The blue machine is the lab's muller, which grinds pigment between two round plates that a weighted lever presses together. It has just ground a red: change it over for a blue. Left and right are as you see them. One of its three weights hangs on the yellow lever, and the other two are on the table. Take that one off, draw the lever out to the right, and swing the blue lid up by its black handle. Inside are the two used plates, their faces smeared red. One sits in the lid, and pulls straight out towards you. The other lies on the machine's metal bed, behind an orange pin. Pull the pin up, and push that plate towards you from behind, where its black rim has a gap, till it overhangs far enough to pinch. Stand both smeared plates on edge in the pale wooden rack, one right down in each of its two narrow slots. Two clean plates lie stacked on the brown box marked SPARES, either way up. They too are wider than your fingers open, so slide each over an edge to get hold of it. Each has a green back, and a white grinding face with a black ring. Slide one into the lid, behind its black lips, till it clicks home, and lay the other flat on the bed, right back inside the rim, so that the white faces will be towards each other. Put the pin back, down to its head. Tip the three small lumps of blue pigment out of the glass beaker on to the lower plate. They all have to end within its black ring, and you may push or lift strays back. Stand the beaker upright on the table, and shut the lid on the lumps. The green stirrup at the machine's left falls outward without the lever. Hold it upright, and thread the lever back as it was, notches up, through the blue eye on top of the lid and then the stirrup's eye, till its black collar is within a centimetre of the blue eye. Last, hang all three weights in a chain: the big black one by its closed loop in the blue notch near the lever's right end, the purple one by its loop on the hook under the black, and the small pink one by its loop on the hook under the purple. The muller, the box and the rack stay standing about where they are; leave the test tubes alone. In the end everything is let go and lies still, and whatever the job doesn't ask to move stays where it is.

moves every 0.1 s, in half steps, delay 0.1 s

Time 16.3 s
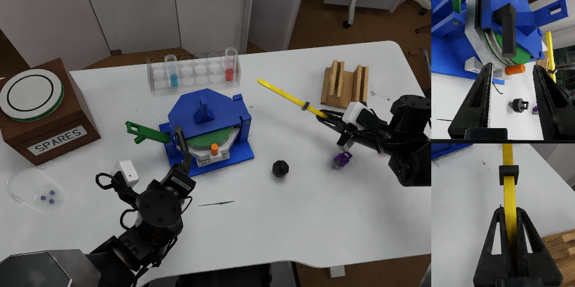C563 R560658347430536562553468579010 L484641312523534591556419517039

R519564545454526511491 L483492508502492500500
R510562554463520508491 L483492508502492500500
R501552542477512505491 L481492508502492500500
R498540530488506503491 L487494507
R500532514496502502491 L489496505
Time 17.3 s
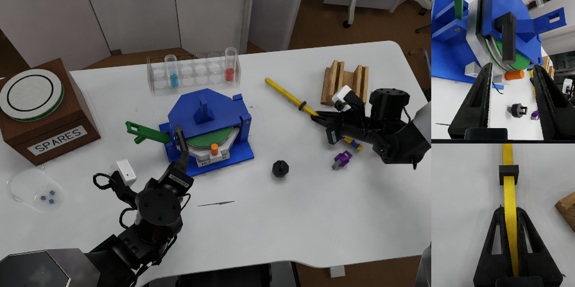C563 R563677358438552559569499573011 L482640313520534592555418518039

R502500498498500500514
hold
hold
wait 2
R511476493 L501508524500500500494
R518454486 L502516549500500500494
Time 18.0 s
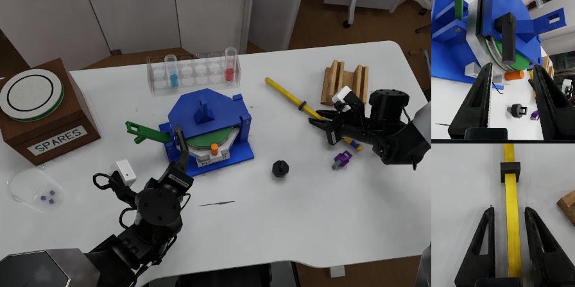C563 R563677357438553558569500572027 L482640313520533592554418518038

R520436480502504500507 L503524557500500500491
R518436470502508500507 L504526551500500502493
R509442439498520500500 L502516532
R504444414496530498500 L502506516
R496440395496530498500 L503502506500500500484
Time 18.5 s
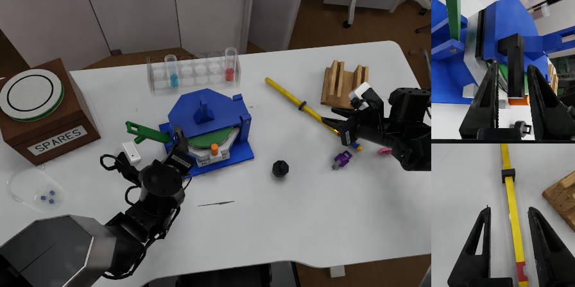C563 R568664349446554565577501564034 L482645323519534592555418519028

R495436391496530498500 L504500502500502500484
R498440399498530496500 L504500500500502500492
R497444407498526496500
R495462427498518498500 L514466504504498498500
R494470447500512500500 L524430505506494499500
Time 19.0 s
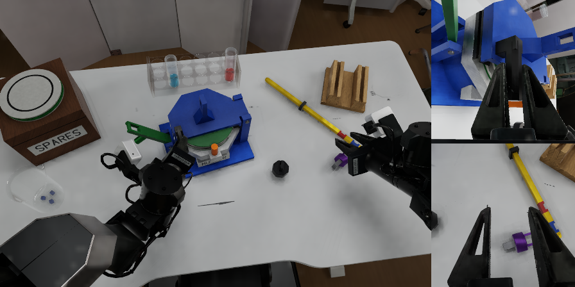C563 R568650326467557575591500540034 L483644324519534592555419519016

R496486469500506500500 L543398511511492495506
R498494484 L562366517517492490500
R499500494 L590356527524494485500
R500502496 L613358535527498479500
R500504496 L629386535523502478500
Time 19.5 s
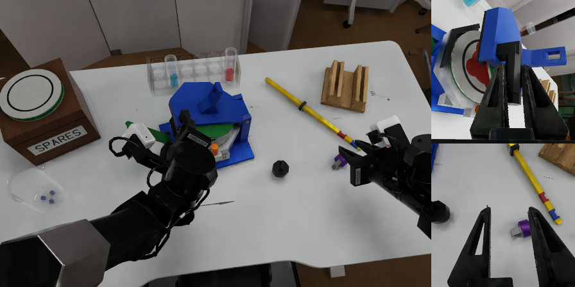C563 R567646321470556577593499537034 L490626327505532595556421523016

R500504496 L621432530513498489500
L623458531511498493500
L623474531509496493500
L606492527507496493500
L588504520507498495500
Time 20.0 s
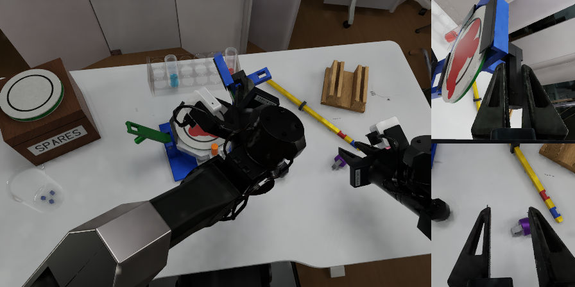C563 R567647321470557576593500537034 L515612336501521598550415518016

L563508511
L549510508502502496500
L540510505
L540510505502500496500
L536510502
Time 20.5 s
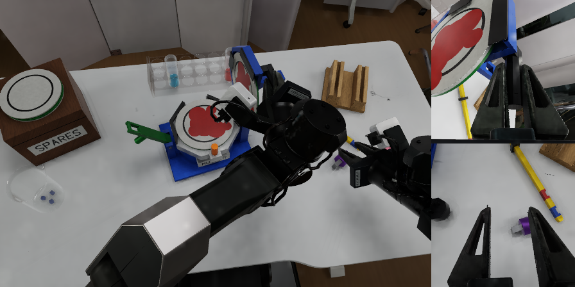C563 R567647321470557576593500537034 L526613339498519598549415517016

L532510502
L526508499502502496500
L520506498
L516504498502502498514
L513502495500502498512
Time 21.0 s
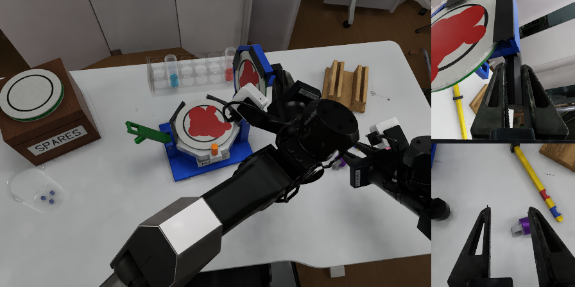C563 R567647321470557576593500537034 L530614341498517598548414516019

L509502495500502500507
L509500495
L507502495
L507502495
L502502498
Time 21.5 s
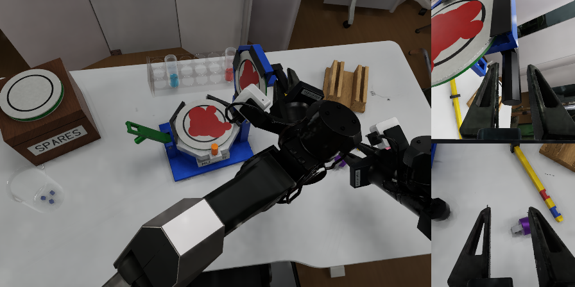C563 R567647321470557576593500537034 L531614340498517599547413515028

hold
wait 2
L500496480
L500492462
R471482507504502504500 L492486451498500500507
R442466513509504511500 L482480452498500500507
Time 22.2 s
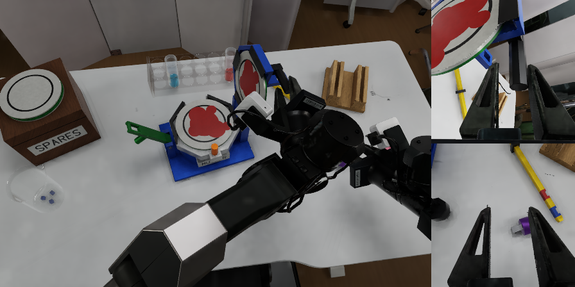C563 R567647321471557577593500536034 L531615336499518598549414516029

R405444517518502516500 L441484485495498507500
R389436517522502519500 L408490513490498515500
R375436516522498519500 L375494534486498518493
R375438516520500518500 L358492542486496518493
R382440514518500518500 L356494540486494520492
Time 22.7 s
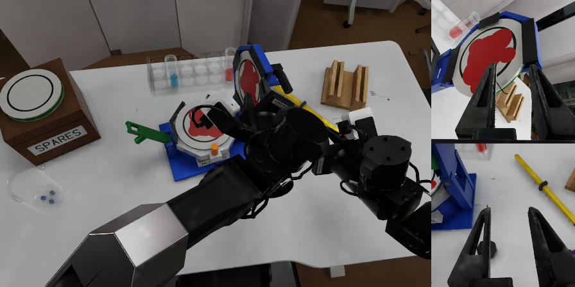C563 R545634324469541586595509530034 L514614335498526597558422522030

R390444513518500518500 L359498536486494520495
R416458510514500514500 L361504536484496520493
R437470507509498509500 L357508536484496520495
R465482506505500505500 L357508536486494520493
R481488504 L359512536486494520495
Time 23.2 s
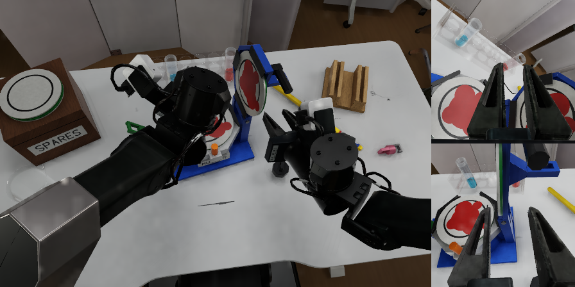C563 R526623327466527590594517530034 L482615344492538592572438532019

R492498503 L361514536484494518493
R494498503 L359518536484494518495
R496498504 L359518536486494520495
R498498502 L359522534486494520500
R498496502 L361526534484494520500
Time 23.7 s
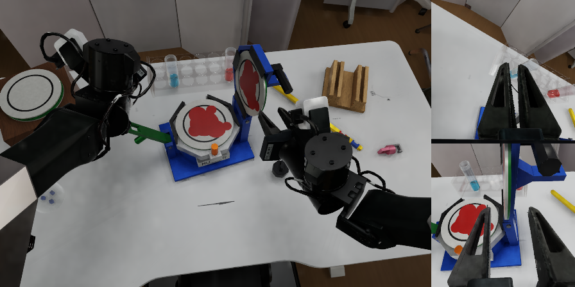C563 R524623327466526591594517530034 L451618352483547586582458539009

L361530534484494520500
L363532536486496518492
L363534534486494518492
L363536534484494518500
L365538534484496518500
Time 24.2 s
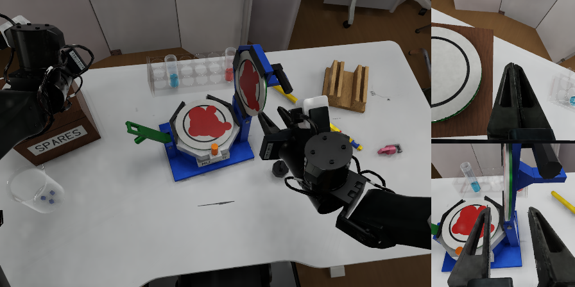C563 R524622327466525591594517530034 L419626360473555579587479544000

L369538531486494518500
L376538530488494517500
L407532523490496513500
L430524516493496509500
L461512507496498504500
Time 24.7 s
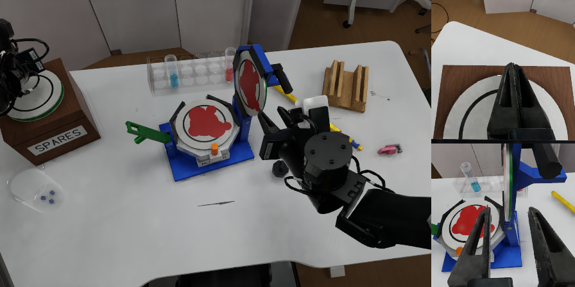C563 R524622327466525591594517530034 L393635367463559572588498547000

L479502506
L490498503
L492498501
L492498499
L492498499
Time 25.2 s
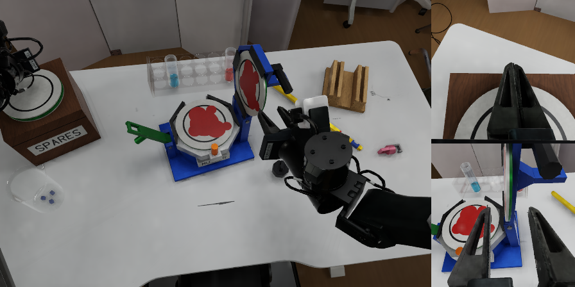C563 R524622327466525591594517530034 L390636368463559571588499547000

L494496499
L494496499
hold
hold
hold
hold
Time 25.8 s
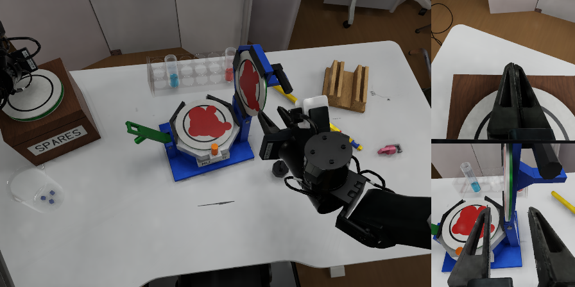C563 R524622327466525591594517530034 L389635368462559571588499547000

hold
R493508523500500502494 L512518499
R487516545500500502494 L522536501
R486522553500500500490 L520542498
R486520549500500498493 L516536500
R492510531 L508524499
R498504518 L504516498
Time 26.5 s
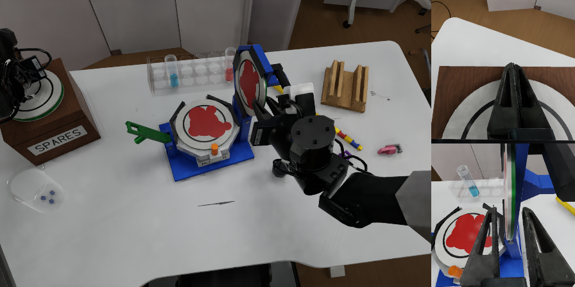C563 R521626336466526591594517530022 L391641368463559572588499547000

R499500506500500500478 L506510497
R500498502500500500478 L507508495
R502498502500500500491 L512510485
R502496502500500500495 L516510480
R506496483500500500495 L522510470
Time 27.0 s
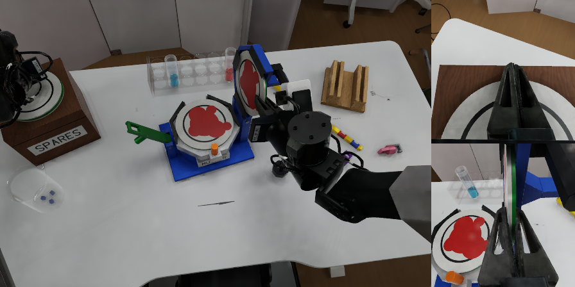C563 R520626338466526591594517530006 L391641367462558572588499547000

R510498463500500500495 L526510467
R518498448 L529510461
R519500442 L529510459
R525498428 L527512459
R526498416 L527512461
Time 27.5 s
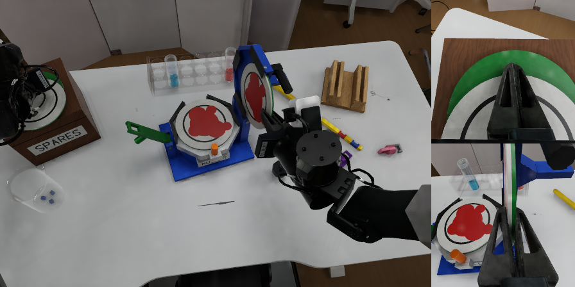C563 R523627328466526590594517530006 L396640360462557573588498547000

R552502416500504500495 L522514470
R576508422500510498495 L516514482
R608520474499520494495 L509488491496502504514
R638530528497532490495 L507462493496502504505
R628530559495532491495 L519454460493510521507
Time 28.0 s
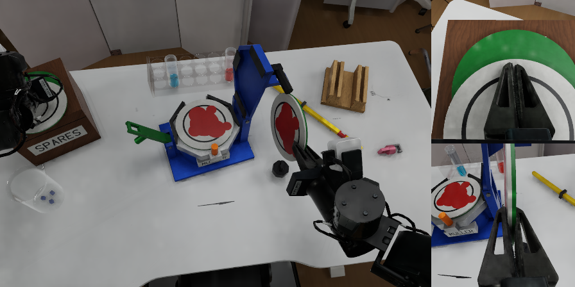C563 R539629315474528593596515523006 L398640355462559571588500547005

R619530568495530491495 L530448429491520539505
R614528578497528492495 L544458402486526553521
R611532584495528491495 L546466397483530560516
R606530589495528493495 L548480403483532562524
R602526593497528494495 L544486415483532562516
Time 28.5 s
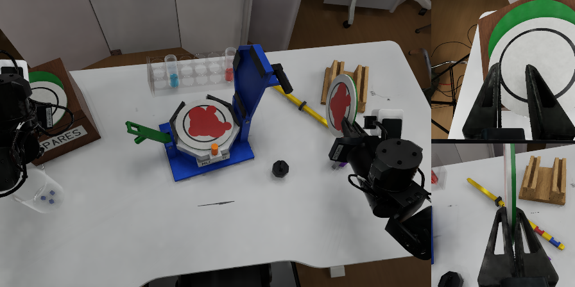C563 R567636332498533595600507499006 L404630336453549573586544526029

R595522600499526494495 L540498430483530562524
R589524603499526494495 L539506444483530562517
R574522605499522494495 L535520460483530562520
R562520604496518496495 L532528471481530562512
R541512583498514498495 L526534487483528556506
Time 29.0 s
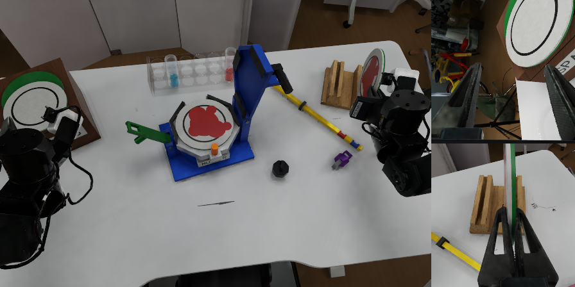C563 R587643356519535592598501479006 L412629322449531580547588495064

R527502566502510498495 L523538497484524548500
R512498538 L516536502488518535500
R506498519 L514528504491514523500
R505496507 L510516501494508513500
R504494502 L508510501497504506500
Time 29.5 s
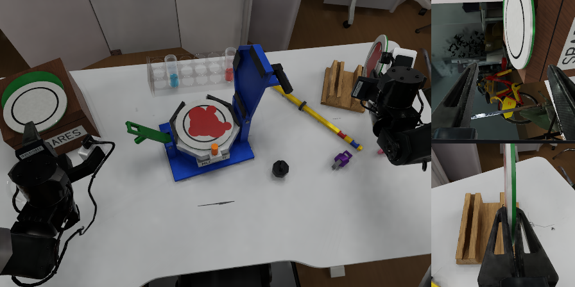C563 R592645368524535590597500474006 L416635322453523585512597481067

R502494502 L506504501
R502494502 L504504498
R502494502 L504504498
R502496500 L504504498
L504502500
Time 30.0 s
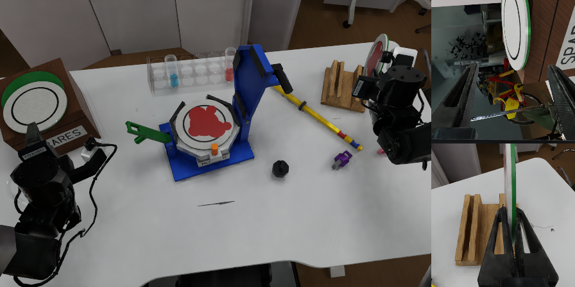C563 R592645368524535590597500474006 L416636322454523586511597480067

hold
hold
hold
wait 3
R500506496 L490500517
R503514490498500500495 L480498534
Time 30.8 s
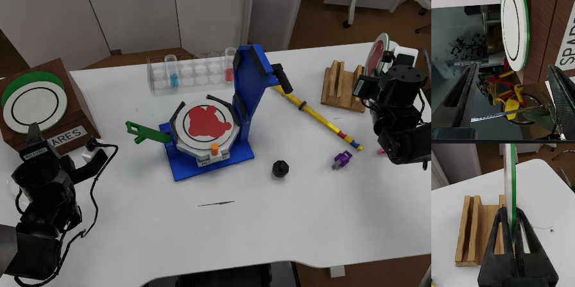C563 R592644368525534591596500474006 L417636323455523586510597480067

R503520488 L471498541
R503524488494500499495 L469498541
R499524492 L471500537
R495524495 L472500533
R490526499 L479500522
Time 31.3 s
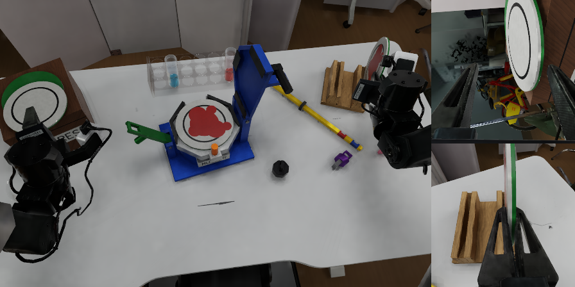C563 R593646367525535590596500473006 L412636332456523587510597480067

R490526499 L486498513
R494530497 L491498505500496500460
R502532498 L494498501500496500460
R504530500 L494498501502498500460
R502528500500500500495 L494496501502498500465
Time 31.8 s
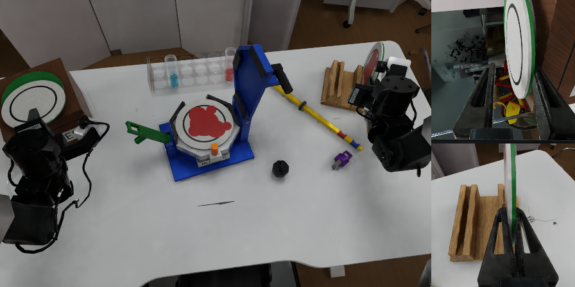C563 R592651367525535590596500473006 L411637334455524586510597479028

R500522500 L496496500502498500478
R500520498 L496498500500498500494
R498514498 L500478496500500498494
R498508498 L505458493502500498494
R498508496 L534446488507500489494
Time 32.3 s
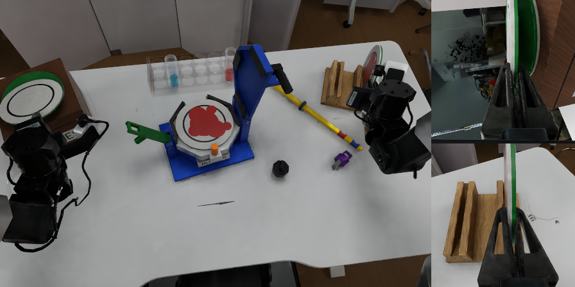C563 R592653367525534591596500473006 L411635334455524586510597478006

R498508496 L562442487514502482495
R498508498 L602434486519506472495
R498506498 L621434482522506464495
R500506498 L637436482524508465495
R500504498 L637442480525508463495
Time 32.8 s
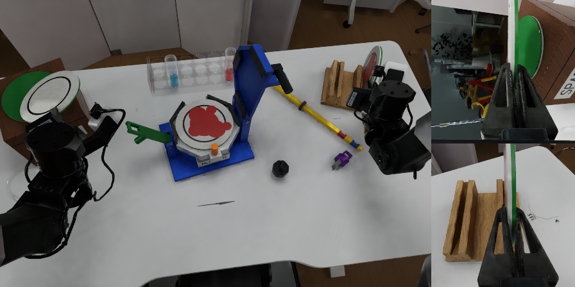C563 R592654367525534591596500473006 L428623329459524588533594490006

L641458478523508462495
L641464478523508462495
L646476477523510460495
L644484477523508460495
L644498475521508462495
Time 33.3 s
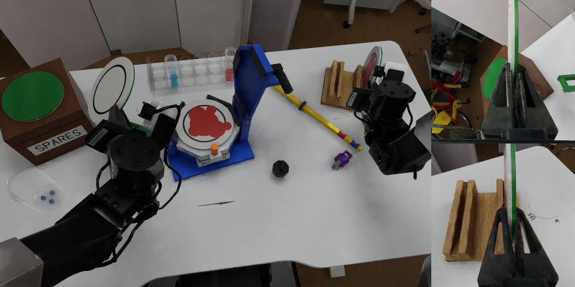C563 R592654367525534591596500473006 L460614324468518593564576507006

L646504475523508462495
L644514475523508460495
L642522474521508460495
L640534474521506462495
L638538472521506462495
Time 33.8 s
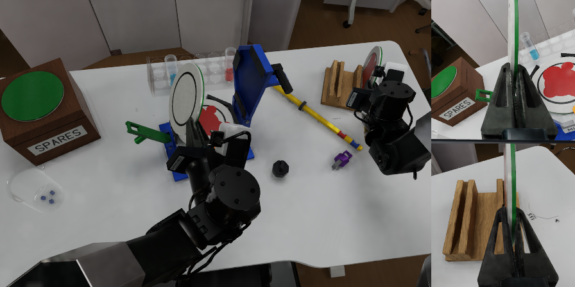C563 R592654367525534591596500473006 L493617318476509597587547517006

L626544475518508466495
L611544477516506468495
L584534484513500475495
L566524490510498485495
L545512497505496491495
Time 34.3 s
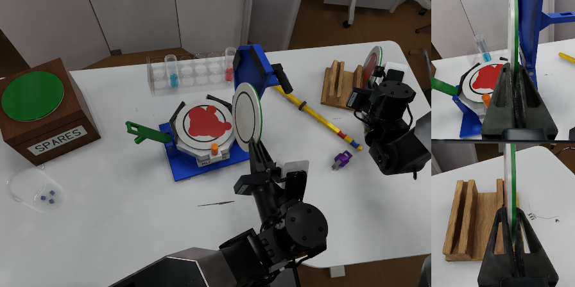C563 R592654367525534591596500473006 L518627314479502598596521520006

L534506500503494494495
L528500501500492496495
L526500503500492498495
L524500503500492500495
L522500503502494498495
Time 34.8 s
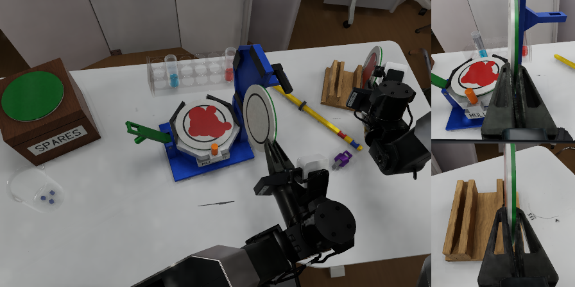C563 R592654367525534591596500473006 L524629315471501596594519528006

L516498498
L513498495
L511498495
L511496495
L511496495
L511496495
L511498495
L511498495
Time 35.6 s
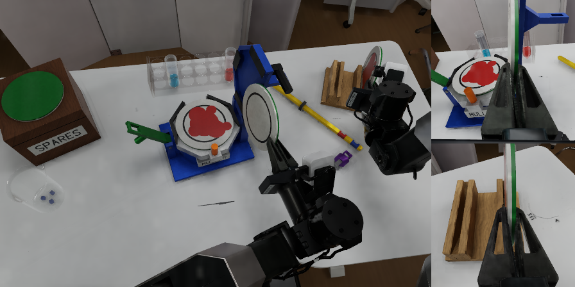C563 R592654367525534591596500473006 L525629316467500594593519532006

L509498495
L509498495
L509498495
L509494489500504498495
L512490483500506496495
L512488483500506496495
L499490490
L496496500
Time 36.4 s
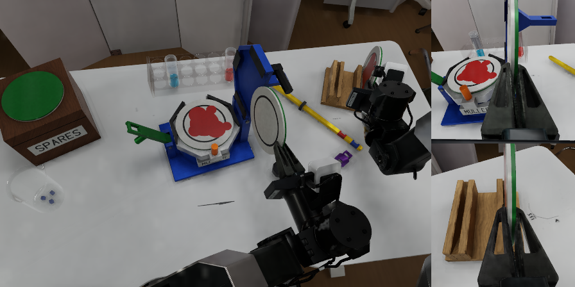C563 R592654367525534591596500473006 L528628313471501596594517528006

L494498501
L494498501
L494498501
L494498501
L494500501
L496500502
L496502502
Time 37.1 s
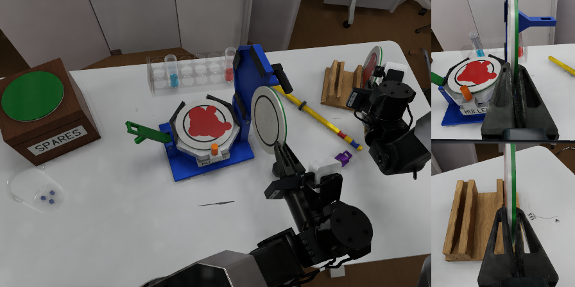C563 R592654367525534591596500473006 L528627313471501596595516528006

L496502502
L496502502
L496502502
L496500502
hold
L497502510
L494502517
L493504521
L496504520
L494504519
L493502521
L493502525
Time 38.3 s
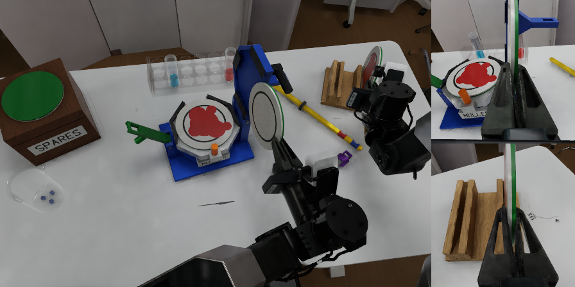C563 R592654367525534591596500473006 L527628316471501596594516529006

L493502525
L496502518
L496502518
L495500522
L493500525
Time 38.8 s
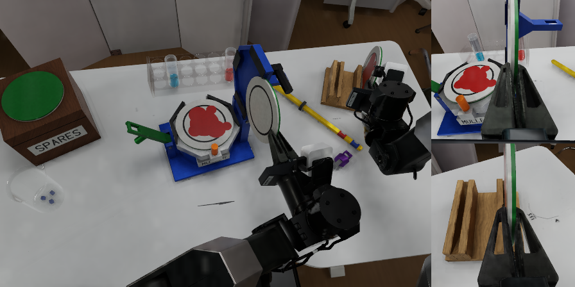C563 R592654367525534591596500473006 L526628320471501596594517529006

L493500525
L493502525
L493502525
L491502525
L491500523
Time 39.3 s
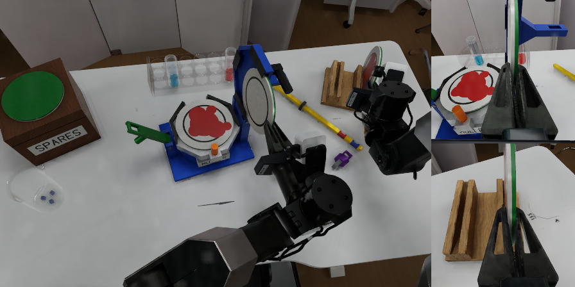C563 R592654367525534591596500473006 L524628325471501596594516529006

L491500525
L491502527
L491502529
L491502527
L489502527
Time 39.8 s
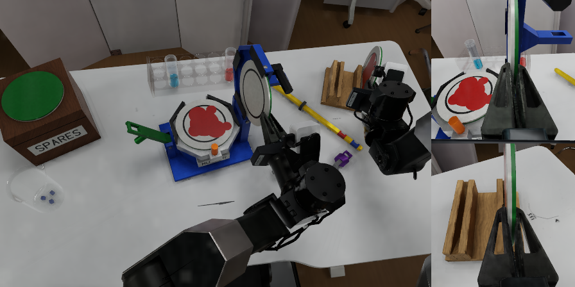C563 R592654367525534591596500473006 L523627329471501596594516529006

L489502527
L489502527
L489500527
L491502521
L492502515
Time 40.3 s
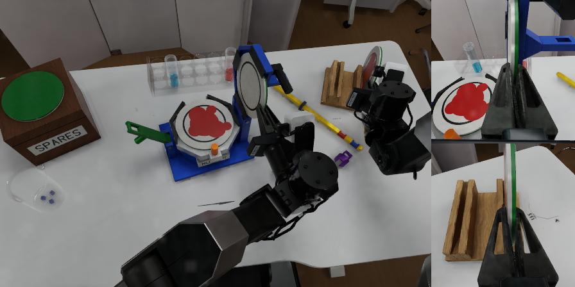C563 R592654367525534591596500473006 L522627334471501596594516528006

L494502513
L495502511
L495502509
L495502507
L495502507
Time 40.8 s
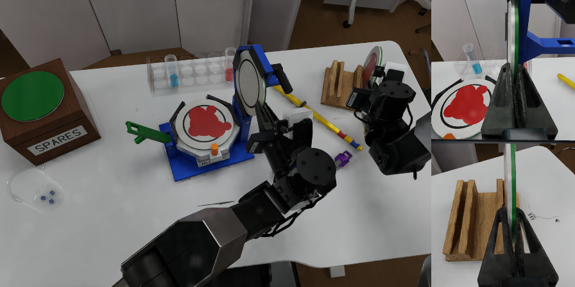C563 R592654367525534591596500473006 L521627335471501596595516528006

L495502507
L495502505
L495502505
L495500505
L497502506
L497502506
L498500500
L501500494
L500500496
hold
L500500496
L500500496
L500500496
L500502496
L500502496
L500502496
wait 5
R500500500500500500517 L502500498500502500517
R500500500500500500517 L500500500500502500517
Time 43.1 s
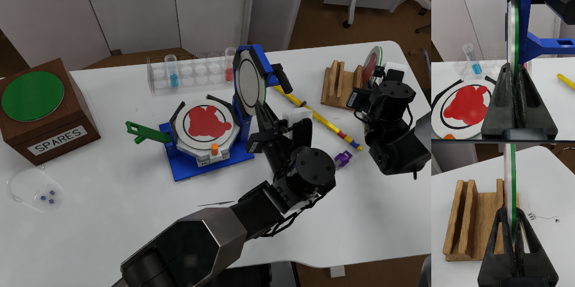C563 R592654367525534591596500473007 L521627335471501596595516528008

R500500500500500500512 L500500500500500500512
hold
R489488475500500500507 L509498473500502500507
R480476447502500500507 L516498446500500500507
R443476437502488500507 L483492442493498495500
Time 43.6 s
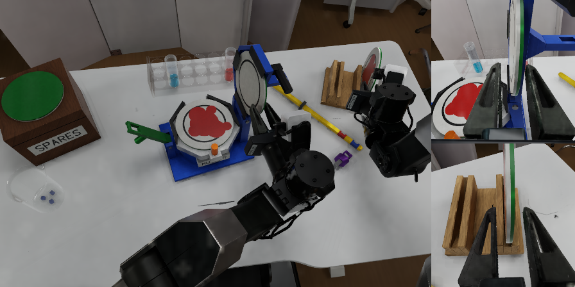C563 R591654364525535590596500473025 L521628332470501595594516529026

R414482440500478500500 L447484452487498490500
R388492439498468498500 L394470473483492492493
R376496437498464498500 L371470487483490490493
R371496436498460500500 L359482504481490492491
R369496436496458500500 L360492512481490492494
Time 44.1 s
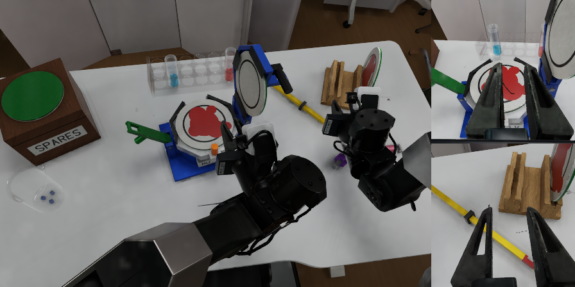C563 R568651349505536593600499495031 L503625323468515593595509531021

R369494436498456498500 L361496520483490492493
R369492436498452498500 L362500526485490490495
R371494436496448498506 L363504534485490490495
R371490436498446500506 L363504538487490490500
R371488436498438500506 L364506542487492490500
